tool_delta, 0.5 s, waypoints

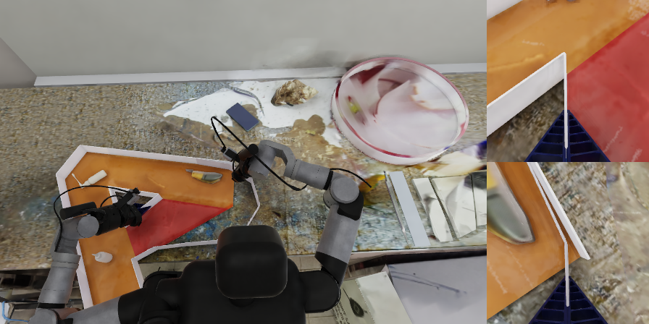R -18 1050 455, -38 89 25, 55 0 83, 2. L -370 1051 305, 52 71 48, 68 0 -73, 3. Camera 1078, 1 90 43, 100 -1 0

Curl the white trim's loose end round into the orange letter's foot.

R496506500499498501498 L500500500500500500497
